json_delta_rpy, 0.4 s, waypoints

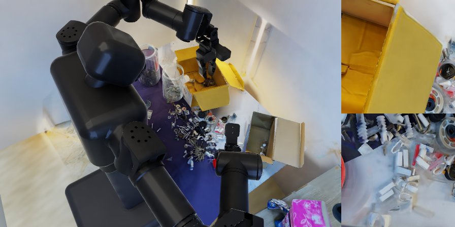R 358 -244 64, 29 41 -87, 81 -59 -1, 26. L 496 94 152, 1 -18 -98, -100 -7 0, 25. Camera -70 -553 1097, 27 48 -83, 86 -51 -1

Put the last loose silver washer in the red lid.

{"right": {"position": {"x": 1.1, "y": 0.5, "z": 3.4}, "rotation": {"roll": 0.1, "pitch": -0.2, "yaw": 0.1}, "grip": 0.27}, "left": {"rotation": {"roll": 0.0, "pitch": 0.0, "yaw": 0.1}}}
